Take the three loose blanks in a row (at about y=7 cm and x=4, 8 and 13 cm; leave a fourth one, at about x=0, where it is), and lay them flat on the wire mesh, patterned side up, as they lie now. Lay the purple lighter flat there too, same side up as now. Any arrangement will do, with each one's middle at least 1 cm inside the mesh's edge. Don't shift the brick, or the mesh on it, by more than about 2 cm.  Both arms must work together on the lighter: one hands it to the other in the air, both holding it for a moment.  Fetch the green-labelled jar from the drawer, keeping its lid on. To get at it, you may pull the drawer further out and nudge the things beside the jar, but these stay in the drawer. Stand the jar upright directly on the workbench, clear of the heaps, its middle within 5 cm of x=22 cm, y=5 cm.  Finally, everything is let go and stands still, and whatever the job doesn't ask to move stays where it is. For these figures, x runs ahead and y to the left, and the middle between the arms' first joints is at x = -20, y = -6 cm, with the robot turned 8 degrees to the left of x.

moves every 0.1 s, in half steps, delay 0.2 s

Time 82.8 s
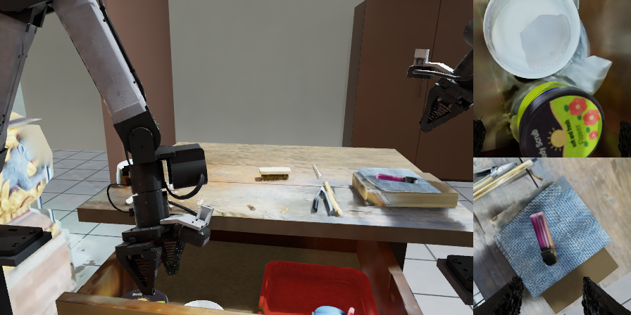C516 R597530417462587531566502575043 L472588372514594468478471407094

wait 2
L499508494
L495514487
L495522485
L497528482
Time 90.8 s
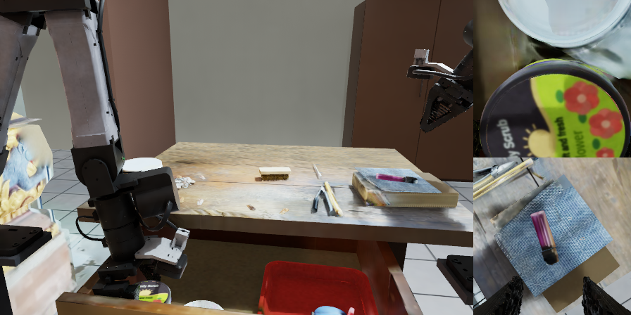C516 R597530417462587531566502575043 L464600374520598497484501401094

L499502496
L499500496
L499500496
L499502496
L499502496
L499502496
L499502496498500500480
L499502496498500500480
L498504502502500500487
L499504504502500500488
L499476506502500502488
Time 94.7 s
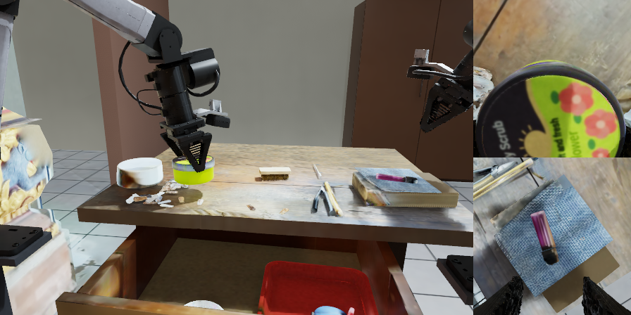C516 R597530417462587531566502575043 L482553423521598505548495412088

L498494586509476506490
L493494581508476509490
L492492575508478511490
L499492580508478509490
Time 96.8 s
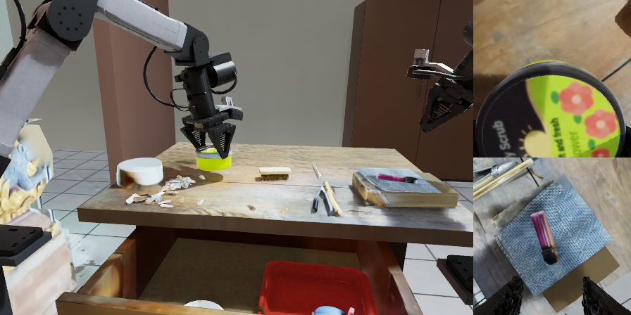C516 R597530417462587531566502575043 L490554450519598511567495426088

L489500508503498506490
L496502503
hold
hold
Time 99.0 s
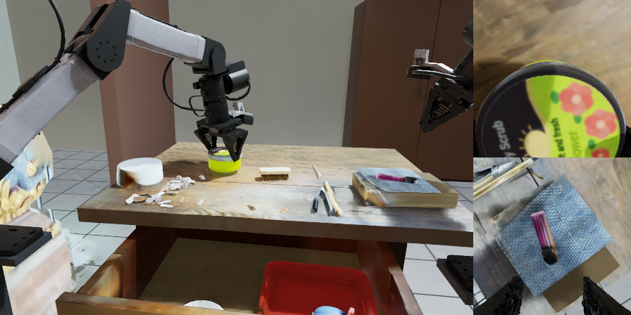C516 R597530417462587531566502575043 L497560462515598514569500428088

L504516499
L504514499
L504514499
L504514499498500500514
L504512499500500498508
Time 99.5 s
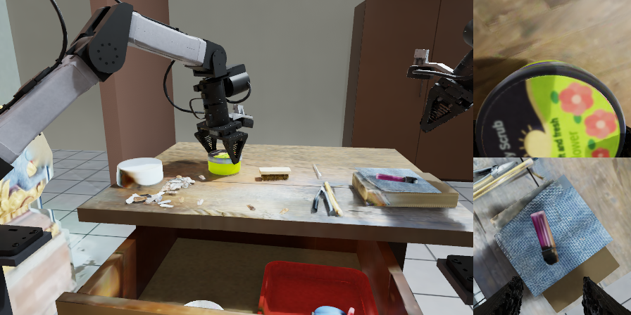C516 R597530417462587531566502575043 L497561461514598514569500428088

L504510499500500498506
L502506502
L500506498
L497508494
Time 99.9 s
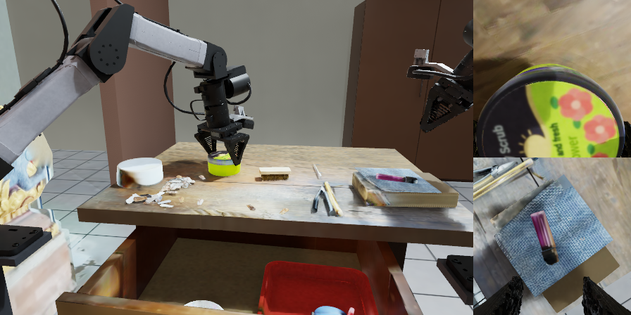C516 R597530417462587531566502575043 L498562462515598515569500428094

L492490489
L488472488
L485452487
L481436483
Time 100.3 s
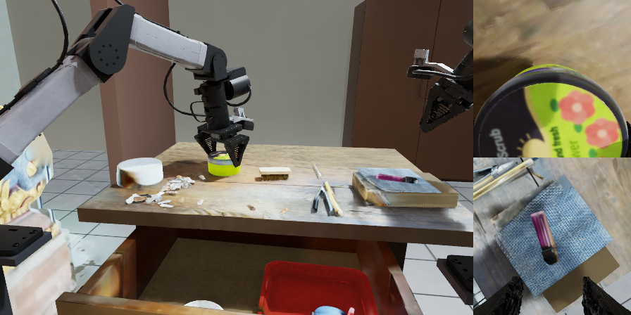C516 R597530417462587531566502575043 L497563462514598514569500428094

L472412473
L463388464
L455366456
L450358453
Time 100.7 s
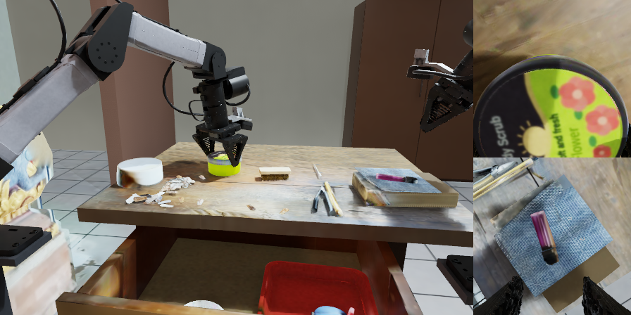C516 R597530417462587531566502575043 L495560459513598513569500428094

L453376454
L455398456
L465434466
L472456473
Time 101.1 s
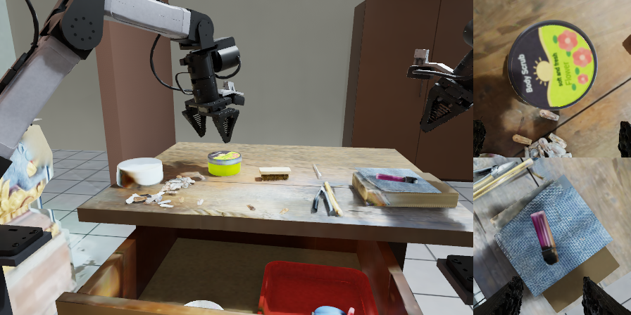C516 R597530417462587531566502575043 L490543455516597516569500428094

L478466480
L482468483
L483466485
L485464487
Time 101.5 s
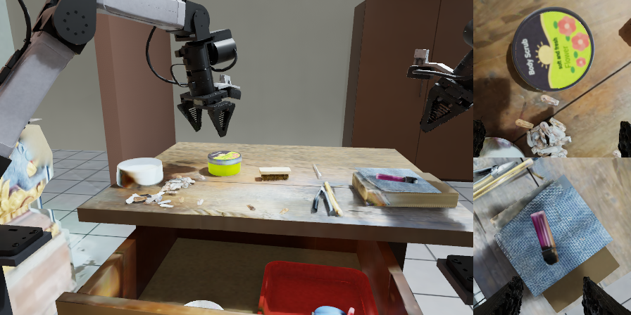C516 R597530417462587531566502575043 L488542454514598514569500428094

L488466488
L492472491
L497486494
hold
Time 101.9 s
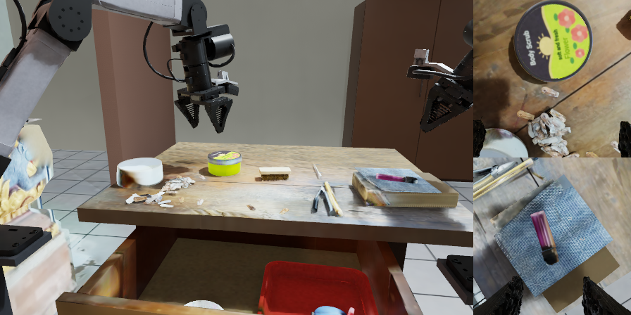C516 R597530417462587531566502575043 L487537452515598515569500428094

L502508500
L502508502
L502508502
L502506502
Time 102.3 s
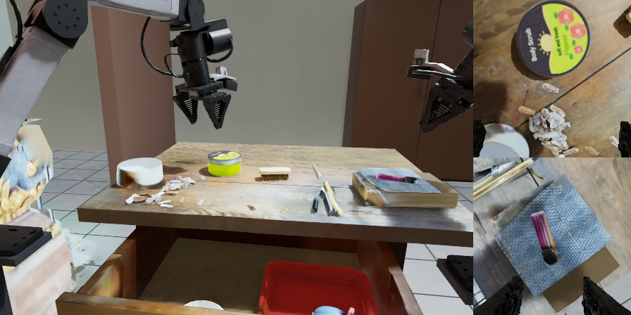C516 R597530417462587531566502575043 L486536452515598515570500428094

L502506502
L502506502
L502506502
L502506502
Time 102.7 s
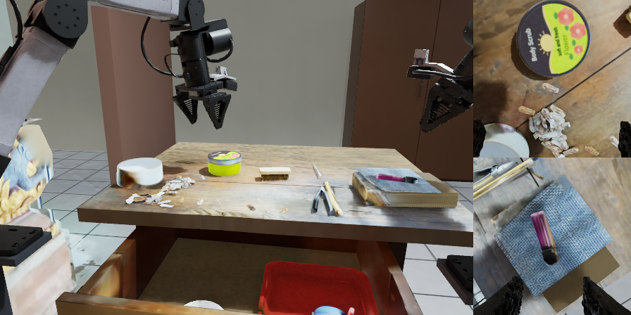C516 R597530417462587531566502575043 L486536452515598515570500428094

L502506502
L502506502
L502506500
L502506500
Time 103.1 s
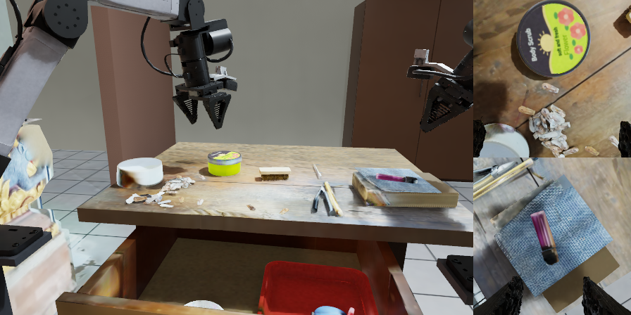C516 R597530417462587531566502575043 L486536452515598515570500428094

L502506500
L500506500
L500506500
L500506500
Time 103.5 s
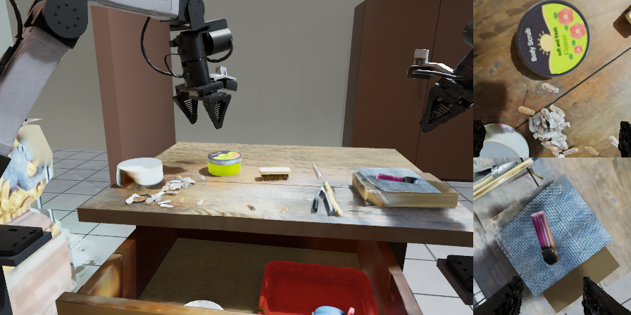C516 R597530417462587531566502575043 L486536452515598515569500428094

L500506500
L500506500
L500506500
done
